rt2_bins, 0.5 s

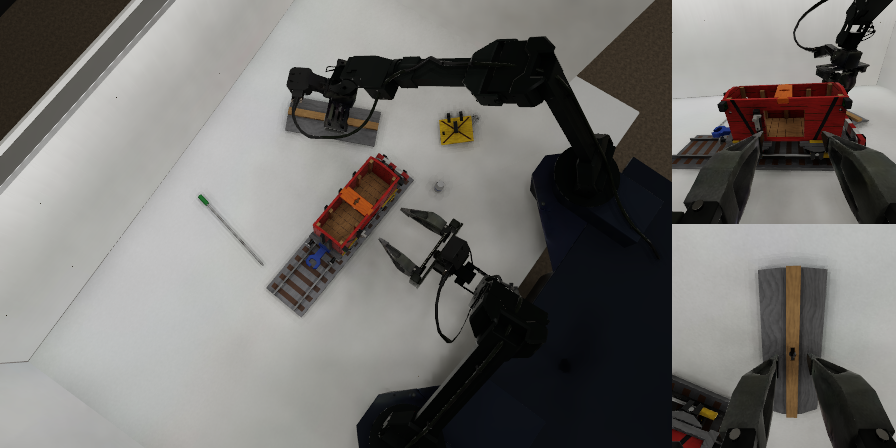R 485 -153 47, 16 8 -98, 44 -90 0, 31. L 231 -16 105, 100 0 -8, 0 -100 -4, 68. Camera 177 251 1280, 13 -17 -98, -80 -60 0

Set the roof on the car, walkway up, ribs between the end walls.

0 129 129 119 128 128 128 143 128 128 128 128 128 128 0
